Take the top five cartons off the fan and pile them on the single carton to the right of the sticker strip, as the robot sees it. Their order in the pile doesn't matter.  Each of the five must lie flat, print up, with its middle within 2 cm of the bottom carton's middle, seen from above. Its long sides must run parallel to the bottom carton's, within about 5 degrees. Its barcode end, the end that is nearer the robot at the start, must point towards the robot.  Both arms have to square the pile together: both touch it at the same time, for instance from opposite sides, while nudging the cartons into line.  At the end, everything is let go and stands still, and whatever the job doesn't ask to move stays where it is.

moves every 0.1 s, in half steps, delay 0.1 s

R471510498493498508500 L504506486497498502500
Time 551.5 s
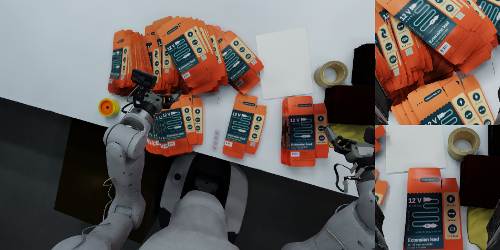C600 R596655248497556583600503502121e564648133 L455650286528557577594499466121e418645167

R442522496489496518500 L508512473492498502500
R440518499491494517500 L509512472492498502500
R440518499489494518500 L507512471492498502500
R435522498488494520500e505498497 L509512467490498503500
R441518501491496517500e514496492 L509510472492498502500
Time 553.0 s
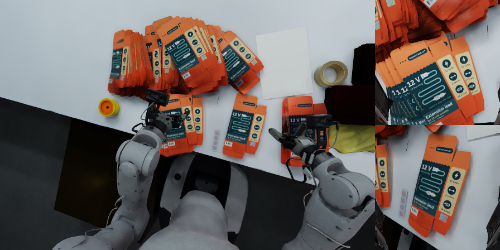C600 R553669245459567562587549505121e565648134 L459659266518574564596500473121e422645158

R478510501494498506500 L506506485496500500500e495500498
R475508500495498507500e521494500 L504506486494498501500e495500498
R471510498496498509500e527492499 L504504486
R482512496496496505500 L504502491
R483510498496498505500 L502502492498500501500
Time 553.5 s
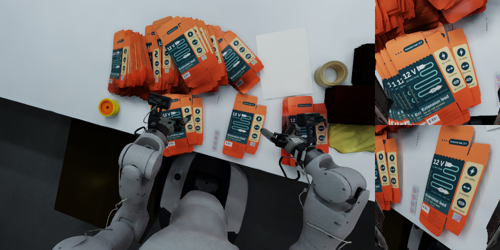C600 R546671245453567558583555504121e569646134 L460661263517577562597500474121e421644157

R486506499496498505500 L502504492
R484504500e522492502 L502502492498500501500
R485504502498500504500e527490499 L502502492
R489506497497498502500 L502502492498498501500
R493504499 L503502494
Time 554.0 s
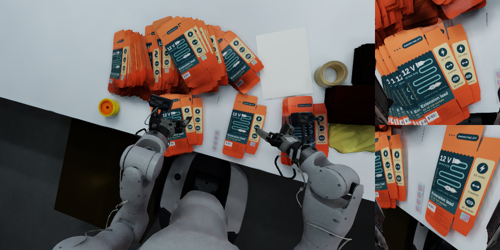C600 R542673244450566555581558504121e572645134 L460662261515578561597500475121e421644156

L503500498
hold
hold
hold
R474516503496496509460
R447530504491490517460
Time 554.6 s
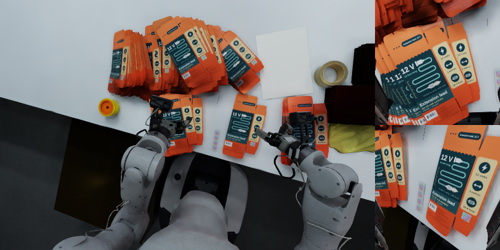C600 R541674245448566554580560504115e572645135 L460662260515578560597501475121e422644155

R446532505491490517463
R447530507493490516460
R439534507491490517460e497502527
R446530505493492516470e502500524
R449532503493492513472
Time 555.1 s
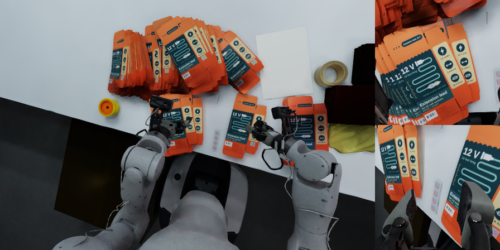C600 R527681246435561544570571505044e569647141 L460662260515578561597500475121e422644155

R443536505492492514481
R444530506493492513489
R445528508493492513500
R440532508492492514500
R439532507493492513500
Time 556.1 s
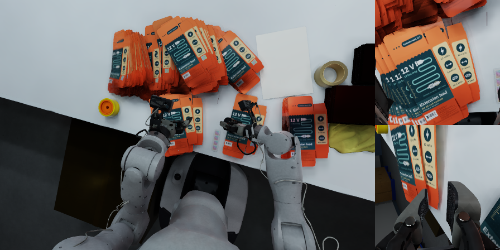C600 R500698248418549528553585504020e558648155 L460662260515578561597500475121e422644155

R455526505498498504500
R464522505
R469520506
R470520503
R479516503
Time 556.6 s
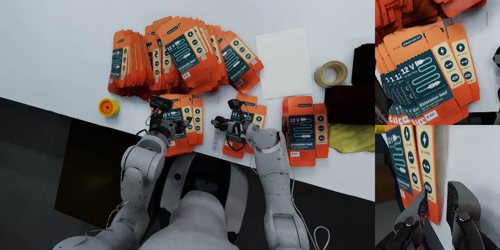C600 R490705249416548526551586504020e552648161 L460662260515578561597500475121e422644155

R483512503
R487510505
R487510505
R489510504
R489510501
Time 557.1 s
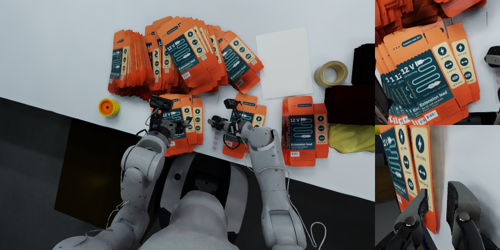C600 R487708250416548526550586504020e550647163 L460662260515578561597500475121e422644155

R488510502
R490506503
R495500503
R498498501
hold
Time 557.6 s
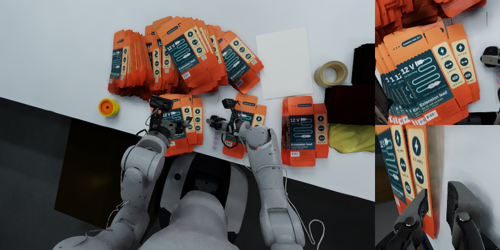C600 R485710250416548526550586504020e549647165 L460662260515578561597500475121e422644155

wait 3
R483504503
R469510506
R462506506
R469502506
R477504504
R481504504
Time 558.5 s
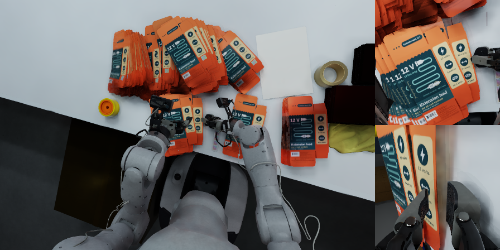C600 R478710252416547527550586504020e546646167 L460662260515578561597500475121e422644155

R489502501498498501491
R496502498498498501491
R500502500500500500494
hold
hold
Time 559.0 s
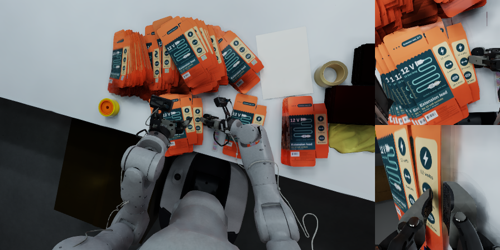C600 R477711252416547526550587504011e544645169 L460662260515578561597500475121e422644155

hold
R499500498500500500495
R500500500500500500495
R500500500500500500491
R500500500500500500491
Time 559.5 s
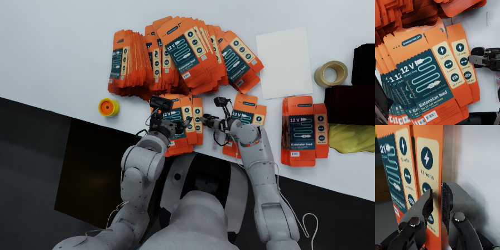C600 R476711252416547526550587504010e544645169 L460662260515578561597500475121e422644155

R499492498499498514492
R499486498500498528492
R504486502499500531493
R503482505498500529494
R503478505498498524495
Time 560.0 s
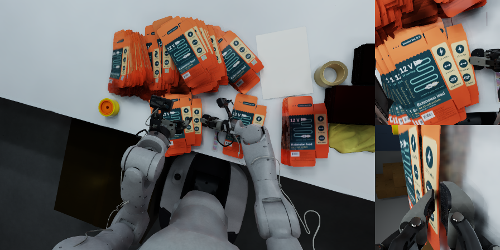C600 R476708251408531525533594505006e544643174 L460662260515578561597500475121e422644155

R502474508498498522500
R501470506500500521496
R501466506501500518497
R502464503502500515497
R503460501501500513498
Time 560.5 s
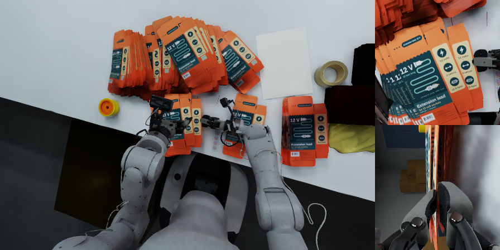C600 R477701250404514522516599504003e543638182 L460662260515578561597500475121e422644155

R507458492501502511498e506538437
R511462482502502508498
R509480483
R506494494
hold
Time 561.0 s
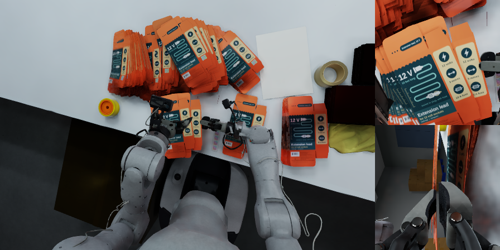C600 R478694248403508523509599505002e544644172 L460662260515578561597500475121e422644155

hold
hold
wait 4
L473508506493502495471
L445516513487502489471
L420520520485500490481
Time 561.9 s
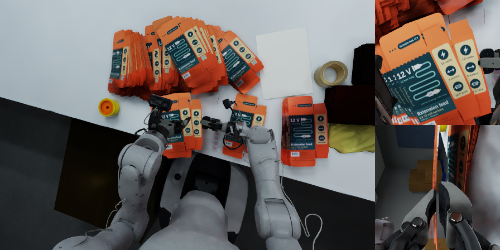C600 R478693248403507523509599505002e544644172 L458663261519580557596496473103e420644156

L443514514490498494500
L445516517490498494473e457496522
L443522516487502489474e441492529
L427524518486500492483
L432528518486500492475
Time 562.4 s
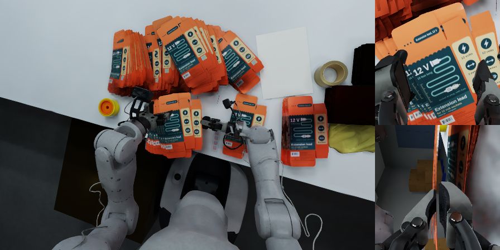C600 R478693248403507523509599505002e544644172 L444668264528584547595484473068e411643162

L433532520484500488477e436482529
L446526514489500493485e430478523
L443530514488500495479
L450538512485502490481
L445544517485500490475e447476528
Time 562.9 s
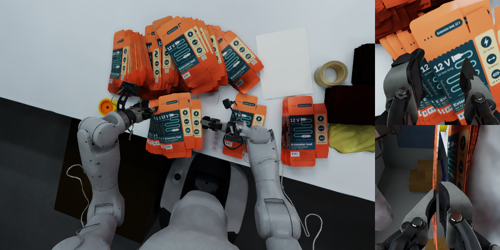C600 R478693248403507523509599505002e544644172 L431676267536586536592472474033e400640168

L452544516488500491484e440470525
L457548508489500497486
L469550506491500496493
L483548507495500496491e469482515
L488548507496500498495e466478512
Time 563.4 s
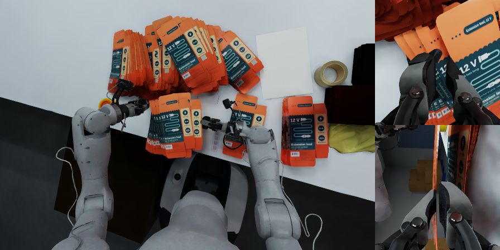C600 R478693248403507523509599505002e544644172 L422687270543586529590463477003e392636173

L495560498
L508568498
L521560497
L526550497
L534526504e508504509
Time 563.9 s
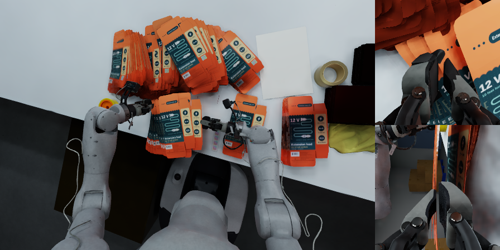C600 R478693248403507523509599505002e544644172 L424701271543586527590463477000e391635175

L539508508e506502510
L545496514
L548494516
L542494513
L531492510
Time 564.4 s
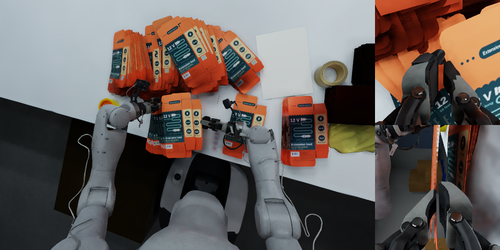C600 R478693248403507523509599505002e544644172 L434703273543586527590462478000e394637178

L499470507
L477448504
L486438499505498504514
L512440489508498507511
L545442477516500512534e478490469
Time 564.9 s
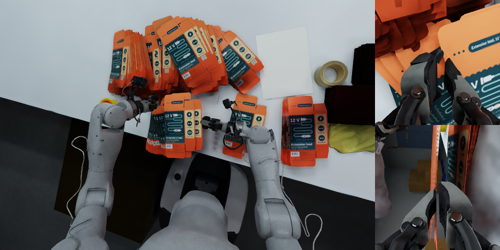C600 R478693248403507523509599505002e544644172 L434693274541586529591464478006e393636178

L558444472521498516525e481490467
L565446465521502518540
L566446467521502516528
L561446470520500514537
L554446470519500512523
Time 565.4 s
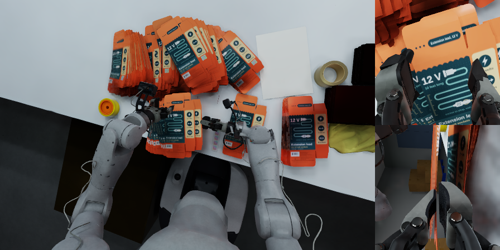C600 R478693248403507523509599505002e544644172 L447678268528585545595482475062e390635172

L548446471516500512533
L546448472516500512523e488492520
L544446475519502512534e487490530
L541446475518502515523
L528468484509502508513
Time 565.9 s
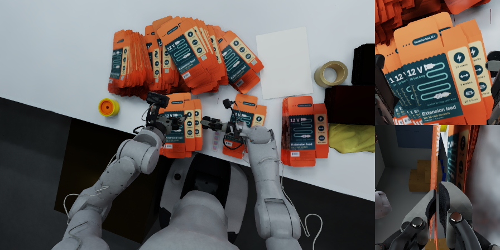C600 R478693248403507523509599505002e544644172 L457665262516580558597497476113e389635173

L516488496
hold
hold
hold
R529500495499502498499
R558500493498504497499
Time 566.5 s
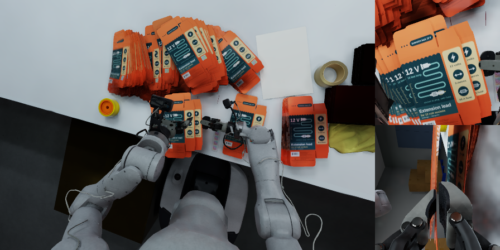C600 R479693248403507523509599505002e545644171 L460662260516578560597500475120e390635176

R561504493498504497499
R562504492498504497499
R569502493497506495499
R563504494499506494499
R561506491499506494499e548504475
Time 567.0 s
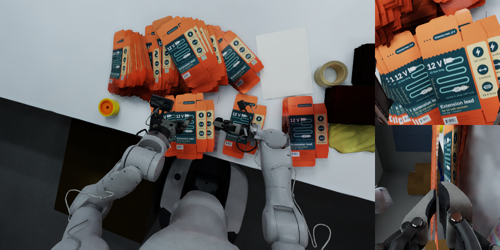C600 R494692247404511526512599504002e552646165 L460662260515578560597500475120e390635176

R568504489497506495499e554500474
R562508488498502492499
R561506491499504494499
R567502492499506494499
R562504492497506495499
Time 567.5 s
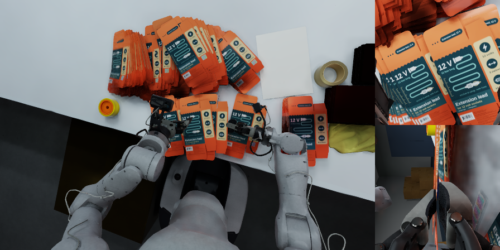C600 R508693246406515530516599502002e561646160 L460662260515578560597500475120e390635176

R562504492497506495499e546492483
R567504492497506495499e551488485
R574510488498504492499
R573506491499506494499
R574504493499508494499
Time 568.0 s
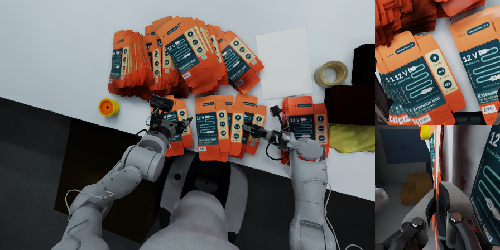C600 R524693244408519535520598499002e571645156 L460662260515578560597500475120e390635176

R578506492499508494499
R551504492498506497499e536486491
R552506494498506497499e539482492
R563508490498504492499
R566508495498506492499
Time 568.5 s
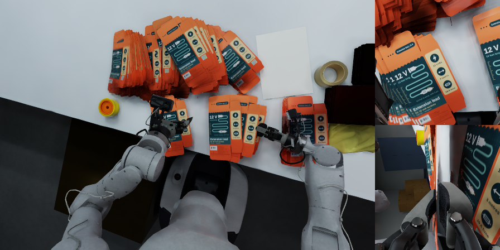C600 R539694242411523540523597497002e578642153 L460662260515578560597500475120e390635176

R555506496497506490499
R548508496496506489499
R535516496496504481499
R519526496496502477499e527486483
R507530496494500473499e524486482
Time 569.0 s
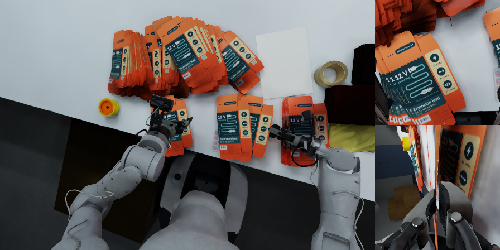C600 R551697242416534543534594493002e584639150 L460662260515578560597500475120e390635176

R507538489491500468499
R506534490493500467498
R503530489491500468498
R502524492490500466497
R502520492491500464496
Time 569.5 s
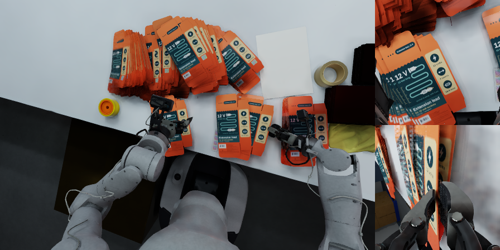C600 R552704242430558541558580487005e588637146 L460662260515578560597500475120e390635176

R501512493495498480514
R499506494499498494511
R507504492498500497508
R511500491499500494500
R513496490498500492500
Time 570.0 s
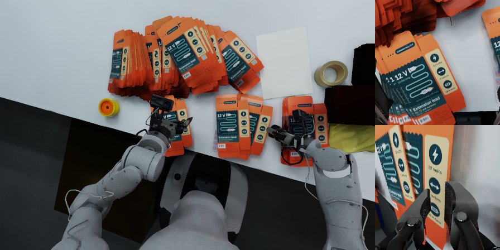C600 R552706241438568539568571485015e590635144 L460662260515578560597500475120e390635176

R511492491498500492500
R508470493499500489500
R508452493499500489500
R505416497499498489500
R507396496498500488500
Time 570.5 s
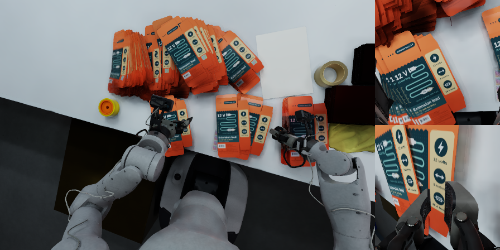C600 R554698239443573538574565483015e594633141 L460662260515578560597500475120e390635176

R504428500501500490500
R503474501e502500495
Re492508498
hold
hold
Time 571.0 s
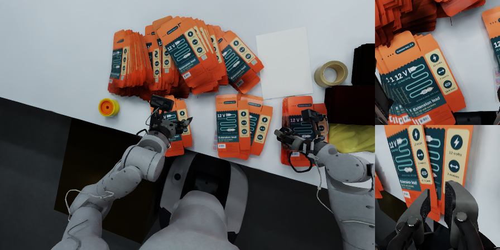C600 R555687239447576538577562483015e597630139 L460662260515578560597500475120e390635176

hold
hold
L514528497494500494467
L528554493490502490467
L525556491488500491477
L527554491486500492465
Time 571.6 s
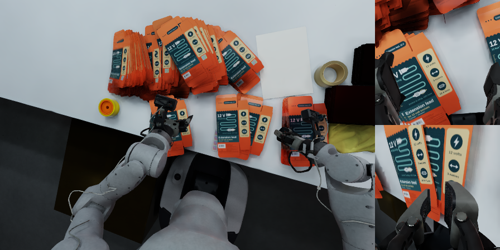C600 R555687239447576538577561483015e597630139 L463668260519580557597495474090e392636175

L535560492485502490470e519510501
L528550493489502493481e513506502
L528548493489502493475
L538554494487502489478
L531546494490500490486
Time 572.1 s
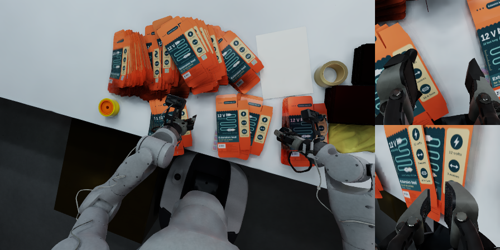C600 R555687239447576538577561483015e597630139 L471682258527584547595485474045e397639174

L533544493488500491480
L541550491483502487482
L536542494487502489489
L535540496487500489487
L545546495483502487488
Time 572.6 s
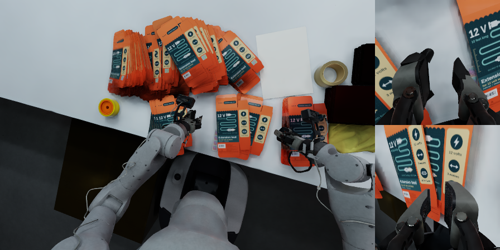C600 R555687239447576538577562483015e597630139 L480693256535586536593473475018e404642174

L536540495487500489493
L531540498492500493492
L536548495492500493493
L534558495494500494500
L528560496
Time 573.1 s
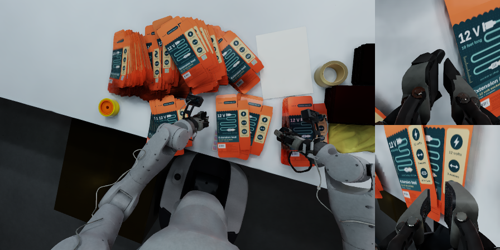C600 R555687239447576538577562483015e597630139 L489705255543586528590463477000e411644176

L522552499
L522540499
L526520501
L531508501
L534500504
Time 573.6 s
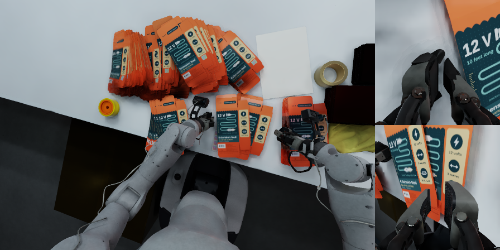C600 R555687239447576538577562483015e597630139 L495715255543586527590462477000e417645177

L532500505
L530500504
L531498506
L520498503
L518498504
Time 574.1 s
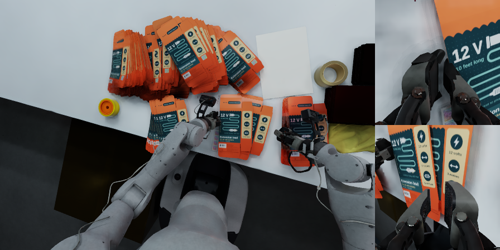C600 R555687239447576538577562483015e597630139 L502715256543586527590462477000e423645179

L518500504
L521498504
L514498504
L511498503
L514498504
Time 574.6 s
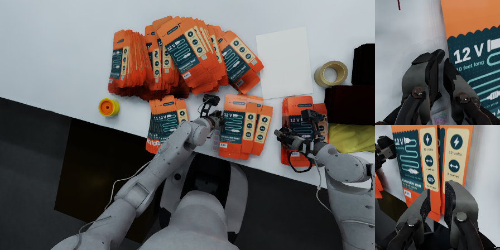C600 R555687239447576538577561483015e597630139 L505715257543586527590462477000e425645181

L516498505
L516498505
L509498504
L505498502
hold
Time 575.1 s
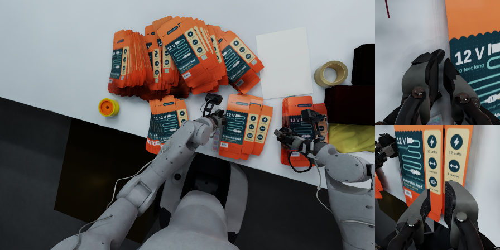C600 R555687239447576538577561483015e597630139 L508715257543586527590462477000e427645182

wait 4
L493500488
L484500477
L483500461
L487500457
L496500468
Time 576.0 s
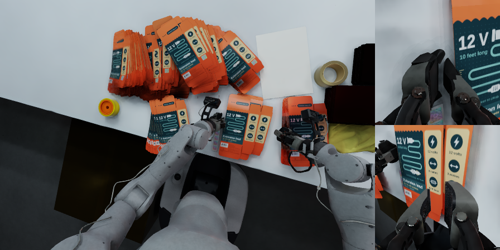C600 R555687239447576538577561483015e597630139 L506714253543586528590462477000e425646178

L507502484
L517500497
L515500498
L513498502
L513500502
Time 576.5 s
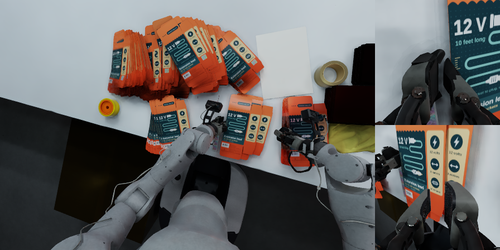C600 R555687239447576538577561483015e597630139 L508714250543586527590462477000e425646176

L516500500
L516500500
L514500501
L515498503
L510498501
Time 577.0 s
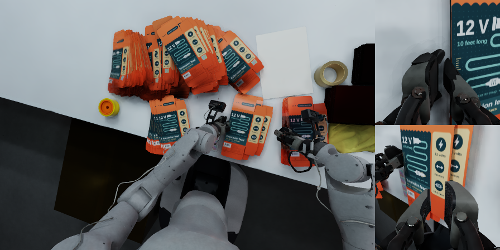C600 R555687239447576538577561483015e597630139 L511715250543586527590462477000e428646177

L504498500
L500500500
hold
L484478504
L468456509
R471506498499492507506 L460450511504500502514
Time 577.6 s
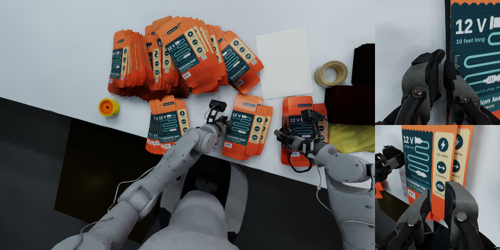C600 R555687239447576538577561483015e596630139 L511712250543586527590462477000e427646178

R441510497499486514506 L459454509505500504508
R435510498497486515500 L468462504504500502506
R433510499497488515507 L465462508505498504514
R428510499498486517506 L460458506508498507516
R433510499499488514500 L463460507510498506511
